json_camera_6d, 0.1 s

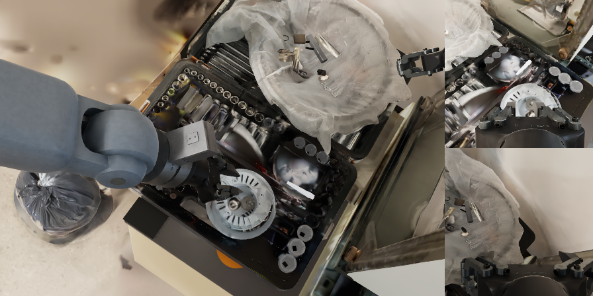R 356 -156 799, 11 -17 98, 96 -23 -15, 103. L 27 62 825, 52 22 83, 16 92 -35, 29. Camera 870, 15 -33 -93
{"right": {"position": [0.356, -0.156, 0.799], "rotation": [-0.255, -0.957, -0.141, 0.961, -0.234, -0.149], "gripper": 0.103}, "left": {"position": [0.027, 0.062, 0.825], "rotation": [0.841, -0.310, -0.444, 0.158, 0.925, -0.347], "gripper": 0.029}}

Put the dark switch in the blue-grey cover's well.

{"right": {"position": [0.356, -0.156, 0.800], "rotation": [-0.256, -0.957, -0.139, 0.961, -0.235, -0.149], "gripper": 0.103}, "left": {"position": [0.041, 0.035, 0.832], "rotation": [0.820, -0.386, -0.422, 0.244, 0.904, -0.351], "gripper": 0.029}}
